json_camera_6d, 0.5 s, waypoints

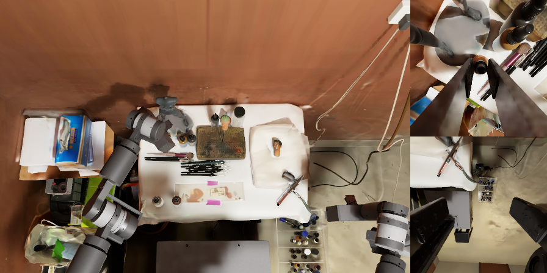R 436 250 1102, -4 26 97, 100 -2 4, 86. L -149 -6 1292, 19 14 97, 58 78 -23, 19. Camera 1322, 0 -28 -96
{"right": {"position": [0.436, 0.250, 1.102], "rotation": [-0.034, -0.966, 0.257, 0.999, -0.023, 0.045], "gripper": 0.086}, "left": {"position": [-0.149, -0.006, 1.292], "rotation": [0.789, -0.610, -0.069, 0.583, 0.780, -0.229], "gripper": 0.019}}

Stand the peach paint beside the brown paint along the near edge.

{"right": {"position": [0.436, 0.250, 1.102], "rotation": [-0.033, -0.966, 0.256, 0.999, -0.022, 0.045], "gripper": 0.086}, "left": {"position": [-0.140, 0.003, 1.261], "rotation": [0.790, -0.609, -0.071, 0.580, 0.780, -0.235], "gripper": 0.012}}
